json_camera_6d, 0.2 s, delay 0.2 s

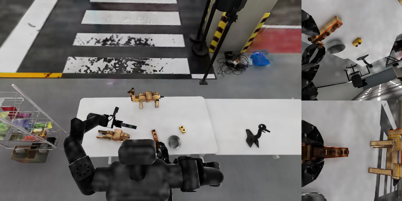R 66 376 1376, -24 -45 86, 96 -22 16, 30. L -130 222 1324, 94 25 25, 28 -11 -95, 58. Camera 1429, 2 -53 -85
{"right": {"position": [0.066, 0.376, 1.376], "rotation": [-0.115, -0.866, -0.486, 0.963, -0.218, 0.159], "gripper": 0.030}, "left": {"position": [-0.130, 0.222, 1.324], "rotation": [0.212, -0.961, 0.178, 0.284, -0.114, -0.952], "gripper": 0.058}}

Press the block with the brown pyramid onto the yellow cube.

{"right": {"position": [0.067, 0.379, 1.379], "rotation": [-0.115, -0.866, -0.487, 0.963, -0.217, 0.159], "gripper": 0.017}, "left": {"position": [-0.130, 0.221, 1.324], "rotation": [0.211, -0.961, 0.178, 0.284, -0.114, -0.952], "gripper": 0.059}}
